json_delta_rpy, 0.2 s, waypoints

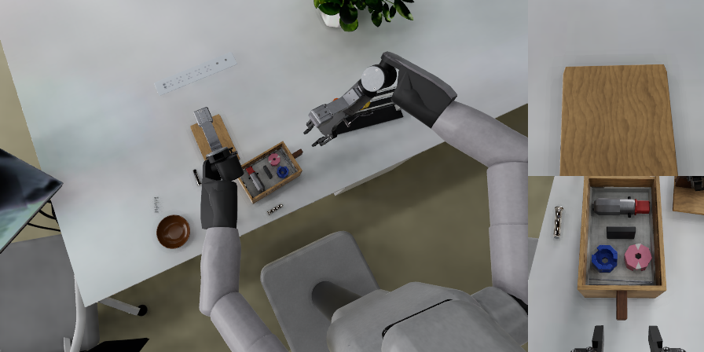R 524 -96 168, -7 60 -80, 99 12 0, 37. L 624 174 48, 39 0 -92, 0 -100 0, 16. Camera 283 172 1120, 20 -9 -98, -41 -91 0

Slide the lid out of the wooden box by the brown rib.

{"right": {"position": {"x": 0.2, "y": 0.4, "z": -0.3}, "rotation": {"roll": -0.1, "pitch": -0.1, "yaw": 0.1}, "grip": 0.54}, "left": {"position": {"x": 8.3, "y": -9.5, "z": -4.2}, "rotation": {"roll": 0.1, "pitch": -1.0, "yaw": 3.4}, "grip": 0.00}}
